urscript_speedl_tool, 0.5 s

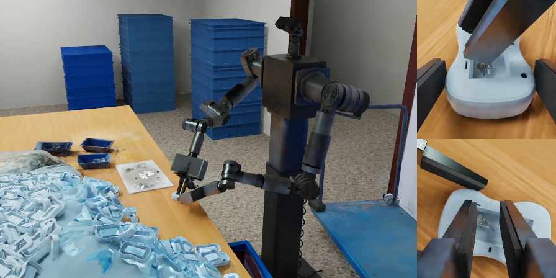R -120 829 1606, -31 82 -49, -84 0 54, 14. L -104 846 1591, -59 51 63, 73 0 68, 51. Camera 867, 0 34 94, 100 0 0

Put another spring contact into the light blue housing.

speedl(in_tool([0.010, -0.001, -0.017, 0.00, 0.00, 0.00]), a=5) # right
rq_move(183) # right
speedl(in_tool([0.000, 0.000, 0.000, 0.00, 0.00, 0.00]), a=5) # left
rq_move(140) # left
